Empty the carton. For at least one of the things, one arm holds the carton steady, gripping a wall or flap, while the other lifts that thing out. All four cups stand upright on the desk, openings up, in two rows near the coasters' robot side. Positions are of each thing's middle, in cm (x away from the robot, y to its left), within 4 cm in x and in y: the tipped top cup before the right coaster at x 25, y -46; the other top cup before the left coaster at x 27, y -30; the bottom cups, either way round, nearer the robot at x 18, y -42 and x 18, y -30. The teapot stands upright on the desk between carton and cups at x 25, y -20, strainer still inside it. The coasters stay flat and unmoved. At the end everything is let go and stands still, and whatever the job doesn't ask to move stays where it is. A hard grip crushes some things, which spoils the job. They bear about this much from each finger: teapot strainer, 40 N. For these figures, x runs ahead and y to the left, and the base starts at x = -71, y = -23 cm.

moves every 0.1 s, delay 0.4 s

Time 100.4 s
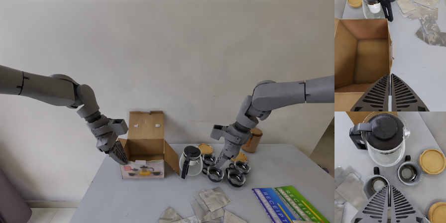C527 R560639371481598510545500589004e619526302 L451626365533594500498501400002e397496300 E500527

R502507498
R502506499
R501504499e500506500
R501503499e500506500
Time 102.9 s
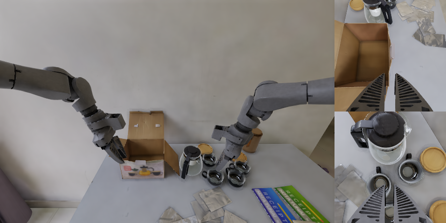C527 R562635369481598509545501589021e620526300 L448615365534594499498500400024e395493296 E500527

R503476501 L496499501
R502480501 L497501500
R502484500 L497501499
R502487501 L498501499
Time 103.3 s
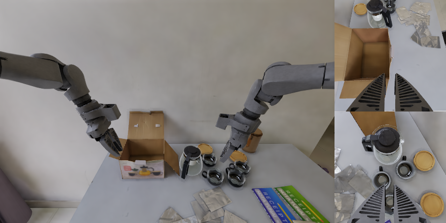C527 R564621369481598509545500589021e622520297 L446609365534594500498501400024e394490293 E500527

R502492501 L498501499
R502493500 L498501499
R501493500
R501494500
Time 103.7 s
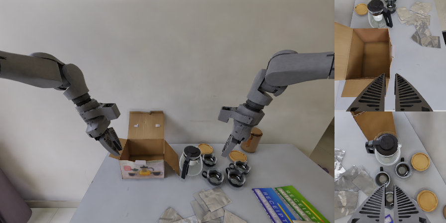C527 R564614369481598509545500589021e622517297 L446609365534594500498501400024e394490292 E500527

R501494500 Le504494501
R501494500 Le505494501
R502494501 L504496503
R501495501 L503498501
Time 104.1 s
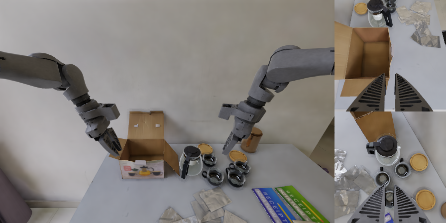C527 R564612369481598509545500589021e622516297 L446609365534594500498501400024e394490292 E500527

R501497500
hold
hold
hold
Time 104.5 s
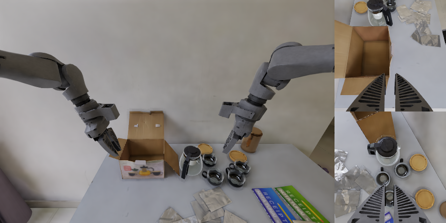C527 R564610369481598509545500589021e622515296 L445609365533594500498501400024e395489292 E500527

hold
hold
hold
hold
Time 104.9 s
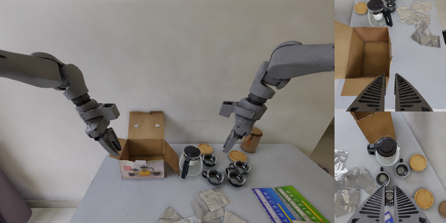C527 R564610369481598509545500589021e622515296 L445609365533594500498501400024e395489293 E500527

hold
hold
hold
hold
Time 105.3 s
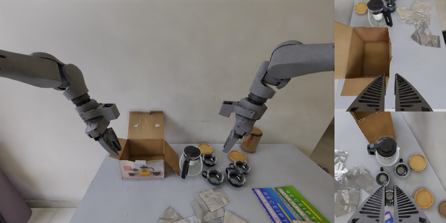C527 R564609369481598510545500589021e622515296 L445609365533594500498501400024e395489293 E500527

hold
hold
hold
hold
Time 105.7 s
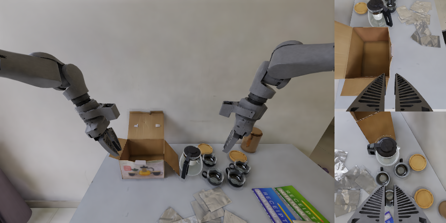C527 R564609369481598509545500589021e622515296 L445609365533594500498501400024e395489293 E500527

hold
hold
hold
hold
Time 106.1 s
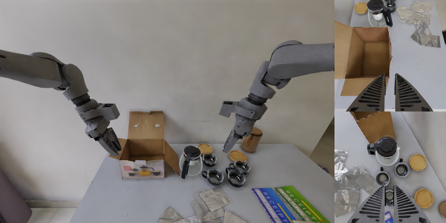C527 R564609369481598509545500589021e622515296 L445609365533594500498501400024e395489293 E500527

done
